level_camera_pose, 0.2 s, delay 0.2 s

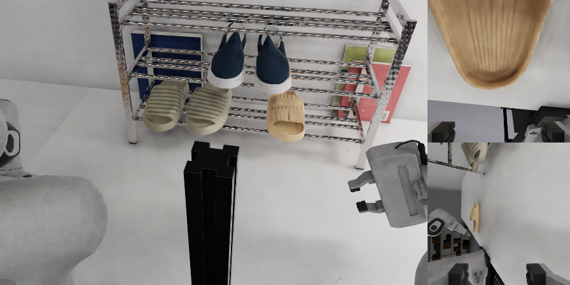R 278 536 485, -89 45 7, 45 89 -3, 51. L -416 623 428, 0 80 -60, 100 0 0, 77. Camera 704, 0 64 77, 100 0 0
R570634371411545507545589497051 L396656357500580440600500500077

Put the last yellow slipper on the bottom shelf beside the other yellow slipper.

R570634371411545507545589497052 L394665356499580440600499497077
